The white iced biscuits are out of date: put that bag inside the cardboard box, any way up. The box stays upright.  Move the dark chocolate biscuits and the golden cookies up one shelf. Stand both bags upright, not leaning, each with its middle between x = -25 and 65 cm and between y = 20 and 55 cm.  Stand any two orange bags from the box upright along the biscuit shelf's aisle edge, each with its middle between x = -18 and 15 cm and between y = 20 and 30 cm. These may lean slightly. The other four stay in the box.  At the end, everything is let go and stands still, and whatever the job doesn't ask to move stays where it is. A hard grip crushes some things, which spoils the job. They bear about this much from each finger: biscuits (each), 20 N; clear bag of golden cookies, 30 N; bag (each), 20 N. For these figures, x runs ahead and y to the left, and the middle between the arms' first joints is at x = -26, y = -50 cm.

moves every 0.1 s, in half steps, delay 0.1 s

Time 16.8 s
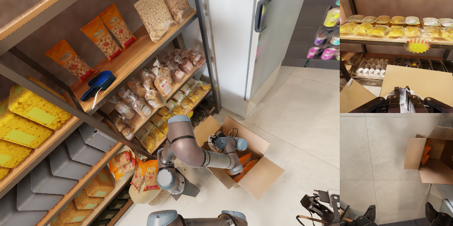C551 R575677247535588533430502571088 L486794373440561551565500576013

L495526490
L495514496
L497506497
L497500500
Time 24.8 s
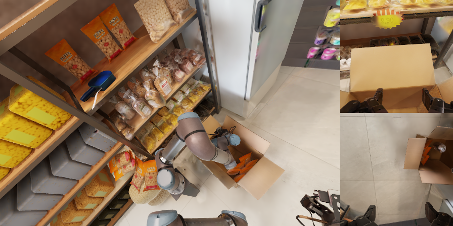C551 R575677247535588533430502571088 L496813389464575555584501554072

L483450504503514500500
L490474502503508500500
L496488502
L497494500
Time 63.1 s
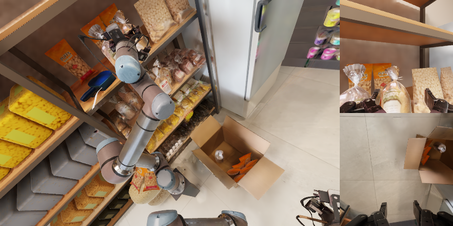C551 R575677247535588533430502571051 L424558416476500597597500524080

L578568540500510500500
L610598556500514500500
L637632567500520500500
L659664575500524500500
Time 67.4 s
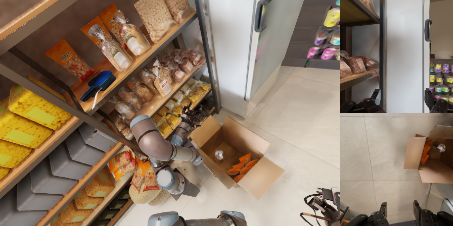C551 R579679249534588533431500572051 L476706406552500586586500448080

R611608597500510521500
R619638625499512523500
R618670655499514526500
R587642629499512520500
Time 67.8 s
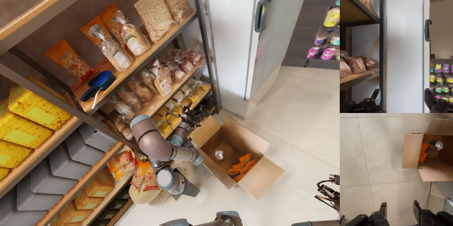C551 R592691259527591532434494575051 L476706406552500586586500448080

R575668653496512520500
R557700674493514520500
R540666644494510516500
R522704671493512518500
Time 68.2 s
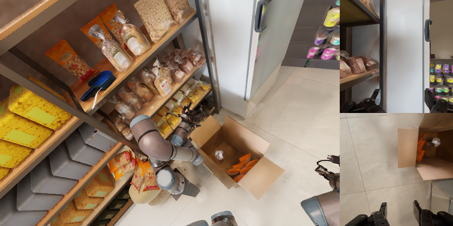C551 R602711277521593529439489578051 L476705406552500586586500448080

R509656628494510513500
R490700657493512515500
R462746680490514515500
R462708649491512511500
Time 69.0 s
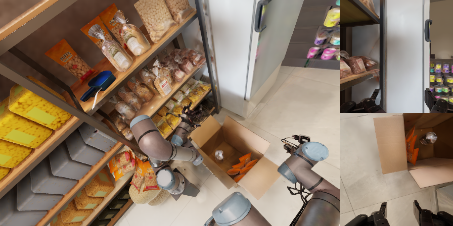C551 R598760314512597521448488585051 L476705405552500586586500448080

R387726611490512505500
R410674581492508504500
R372720588492512504500
R399668564493508502500
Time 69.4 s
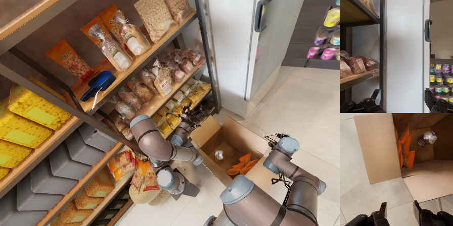C551 R586784327511598517452490587051 L476705405552500586586500448080

R361712565490510502500
R390662546493508502500
R357700541492510501500
R331724529490512499500
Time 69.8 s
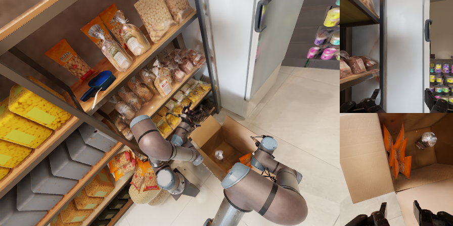C551 R572807335510599513456493589051 L476705405552500586586500448080

R360682520493510499500
R342696507491510498500
R339694492491510498500
R337694479493510496500
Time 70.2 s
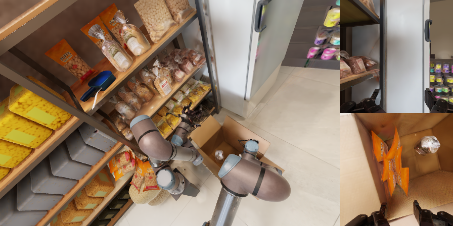C551 R554831338511599509460496591051 L476705405552500586586500448080

R346680471493508496500
R368652467495508496500
R401612471497506497500
R436572480
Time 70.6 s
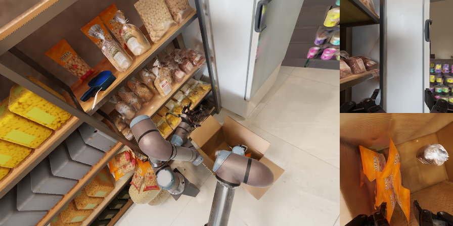C551 R536852335512599506463499593051 L476705405552500586586500448080

R464542487
R481522492
R491510495
R496506499
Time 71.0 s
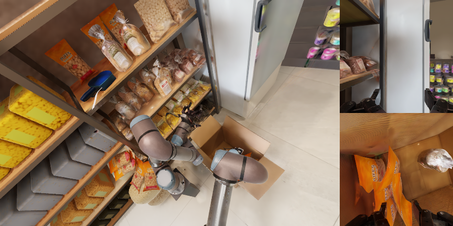C551 R530858333513599505464500593051 L476705405552500586586500448080

hold
hold
hold
hold
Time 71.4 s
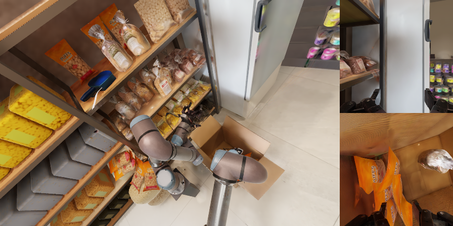C551 R529859333513599505464500593051 L476705405552500586586500448080

hold
R506518505
R515572513
R526644519
R534706519
R533736510
R526712501
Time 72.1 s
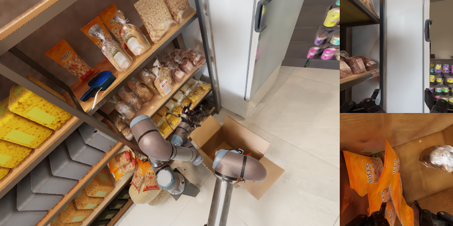C551 R532873336513599505464500593051 L476705405552500586586500448080

R517654496
R510596495
R504552495
R501524498
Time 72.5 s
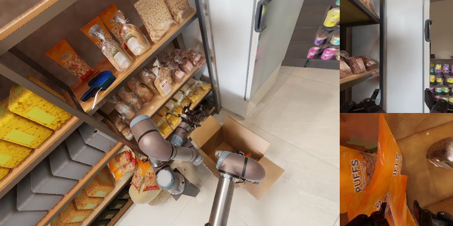C551 R534894336513599505464500593051 L476705405552500586586500448080

R501510498
hold
R500492500
R499490502
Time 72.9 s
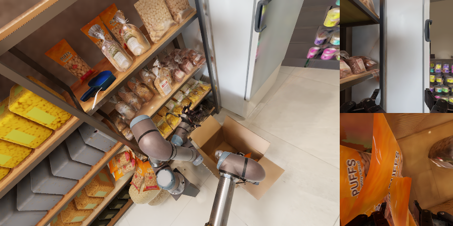C551 R535897335513599505464500593051 L476705405552500586586500448080

R499490502
R500490503
R502492504
R500496503
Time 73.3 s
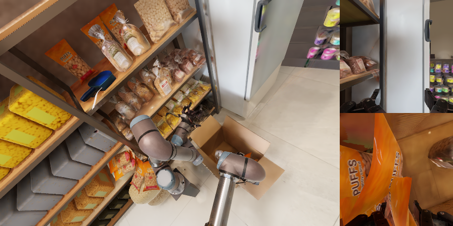C551 R535897335513599505464500593051 L476705405552500586586500448080

hold
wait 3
R499502502
R500502503
R499502502
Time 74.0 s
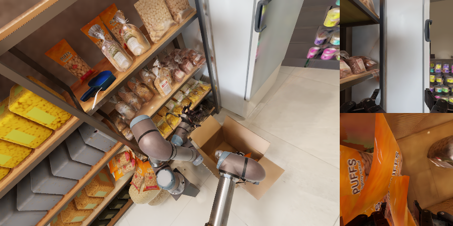C551 R535896336513599505464500593051 L476705405552500586586500448080

R499502502500500500469
R498502499499500502469
R500502497499500502469
hold
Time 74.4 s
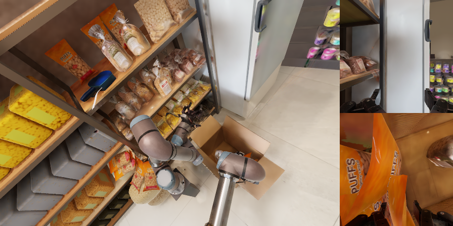C551 R535896336513599505464500593047 L476705405552500586586500448080

R500502497500500500477
R500500497500500500492
hold
hold
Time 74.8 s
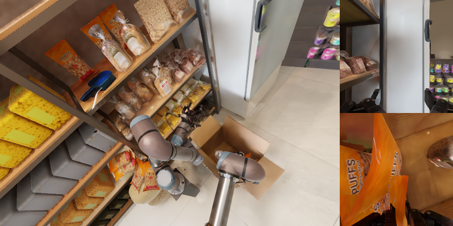C551 R534896336513599505464500593020 L476705405552500586586500448080

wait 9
R500488503
R499476502
R499464502
R500454503
R499454502
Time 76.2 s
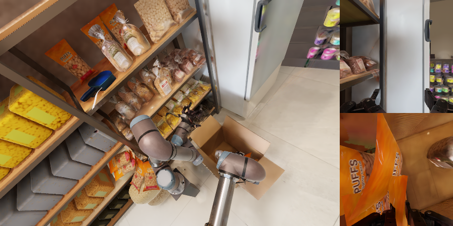C551 R534894336513599505464500593020 L476705405552500586586500448080

R499452502
R499450502
R499450502
R500448503
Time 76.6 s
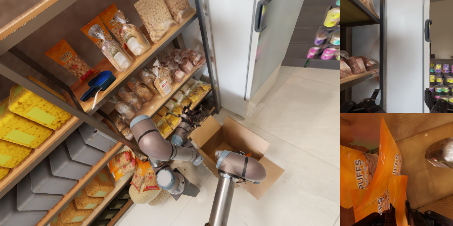C551 R534889335513599505464500593020 L476705405552500586586500448080

R500448503
R500448503
R499448502
R499448502
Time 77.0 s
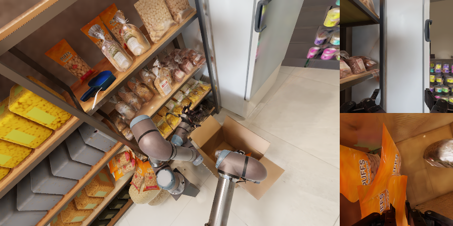C551 R534883336513599505464500593020 L476705405552500586586500448080

R499448502
R499448502
R499448502
R499448502
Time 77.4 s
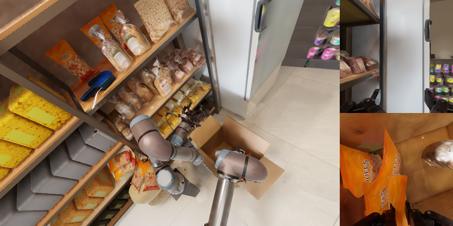C551 R534877336513599505464500593020 L476705405552500586586500448080

R499446502
R499446502
R499446502
R499448502
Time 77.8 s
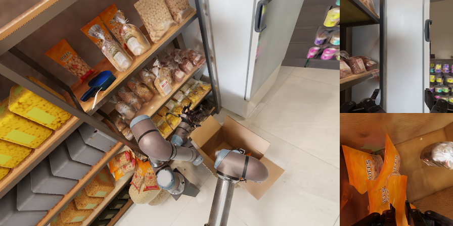C551 R534871335513599505464500593020 L476705405552500586586500448080

R499458502
R499458502
R499458502
R499454502
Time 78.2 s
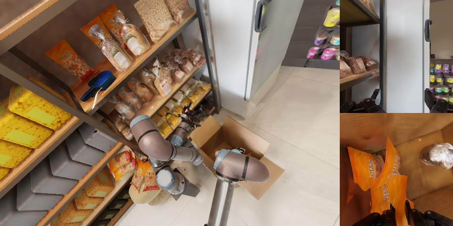C551 R534866335513599505464500593020 L476705405552500586586500448080

R499452502
R499450502
R499448502
R499448502
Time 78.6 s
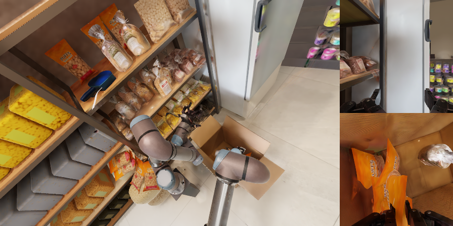C551 R534860335513599505464500593020 L476705405552500586586500448080

R499446502
R499458502
R499458502
R499458502
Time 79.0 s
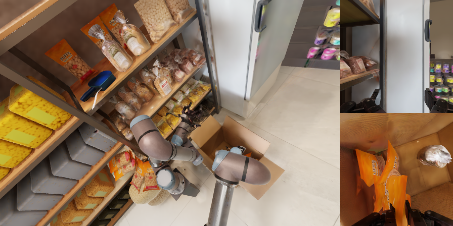C551 R534854336513599505464500593020 L476705405552500586586500448080

R499454502
R499452502
R499450502
R499448502
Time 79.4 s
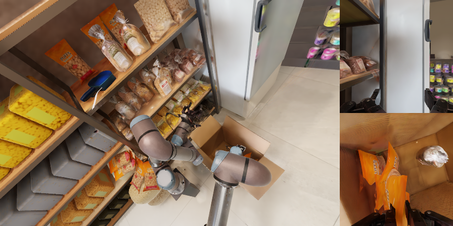C551 R534850336513599505464500593020 L476705405552500586586500448080

R499448502
R499446502
R499458502
R499458502
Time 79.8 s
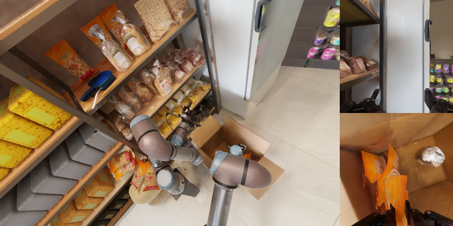C551 R534844336513599505464500593020 L476705405552500586586500448080

R499458502
R499454502
R499452502
R499450502
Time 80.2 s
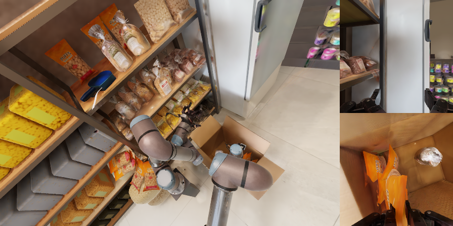C551 R534839336513599505464500593020 L476705405552500586586500448080

R499448502
R499448502
R497448500
R497458500
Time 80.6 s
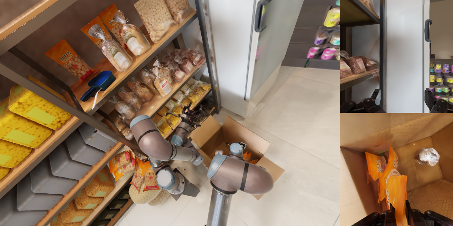C551 R534833336513599505464500593020 L476705405552500586586500448080

R497470500
R499482502
R499490502
R499494502
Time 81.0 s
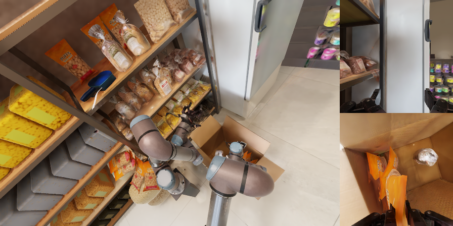C551 R534829336513599505464500593020 L476705405552500586586500448080

hold
hold
hold
hold
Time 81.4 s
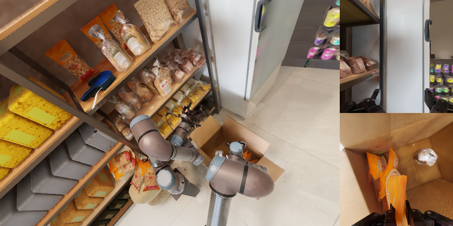C551 R534828336513599505464500593020 L476705405552500586586500448080

hold
R502496504
R510478519
R522450539500504500500
R535412564500508500500
R547372584500512500500
R555332599500514500500
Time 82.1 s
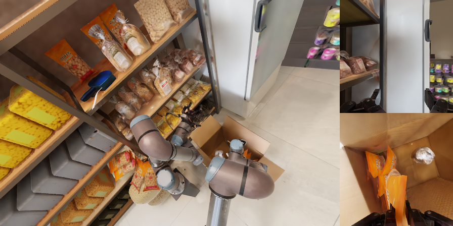C551 R536823340513599505465500594020 L476705405552500586586500448080

R560292606500516497500
R559256603500518497500
R546302579501514498500
R540280568501514498500
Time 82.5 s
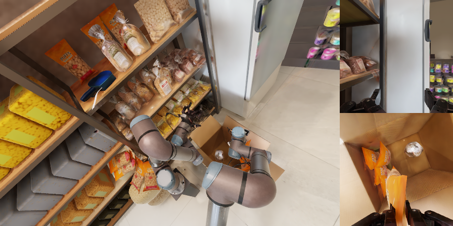C551 R543801352513599504471500596020 L476705405552500586586500448080

R534262555500514500500
R531234544500516500500
R522286529500514500500
R517280517500514500500
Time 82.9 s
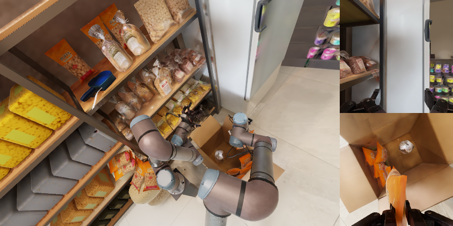C551 R547774360514599503477500597020 L476705405552500586586500448080

R512286505501512498500
R507288495501512498500
R505308488501510498500
R503350487500508500500
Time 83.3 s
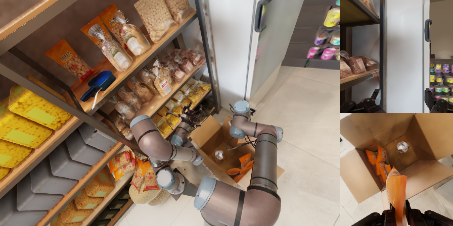C551 R548748361514599503482500598020 L476705405552500586586500448080

R502400488500506500500
R502440491
R503468497
R503484497
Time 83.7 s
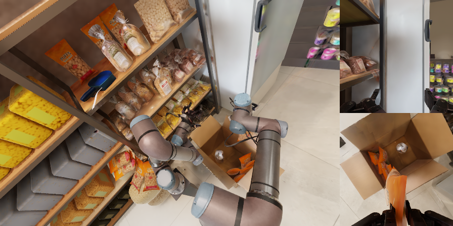C551 R548734360514599502485500599020 L476705405552500586586500448080

R503492500
R503496500
hold
hold
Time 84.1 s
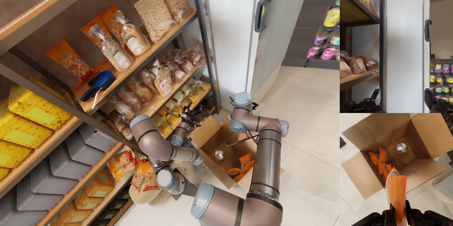C551 R548732360514599502485500599020 L476705405552500586586500448080

hold
L511506496500504500500
L539524486500512500500
L581550466500524500500
L626582442500538500500
L664616409500554500500
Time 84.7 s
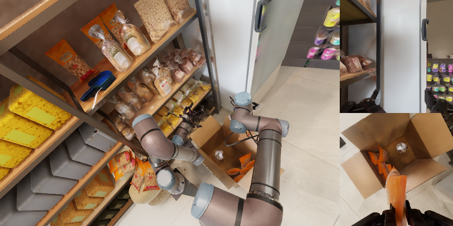C551 R548732360515599502485500599020 L480708404555500583583500445080

L686648374500566500500
L647622392500554500500
L644640365500560500500
L631652343500564500500
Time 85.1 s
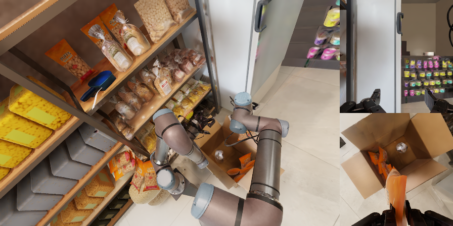C551 R548732360514599502485500599020 L500723392573500568568500427080

L600622370500550500500
L591634349500556500500
L575638338500556500500
L559640329500558500500
